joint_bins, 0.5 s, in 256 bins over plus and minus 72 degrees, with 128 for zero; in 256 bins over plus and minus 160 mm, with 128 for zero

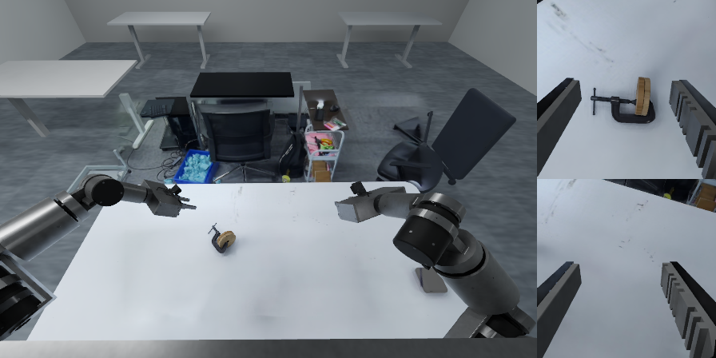R joints 127 -90 43 105 7 -93 -149, 486 -229 423, 62 24 -75, 36 -93 0, 40. L joints -119 -72 132 -77 -52 51 20, 572 273 299, 36 -56 -74, -75 -65 14, 45. Torso joints 254. Base. Camera 81 -3 959, 68 -1 -73, -1 -100 0

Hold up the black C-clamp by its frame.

129 129 126 129 130 128 130 131 127 128 128 129 127 128 129 143 128 128 128 128
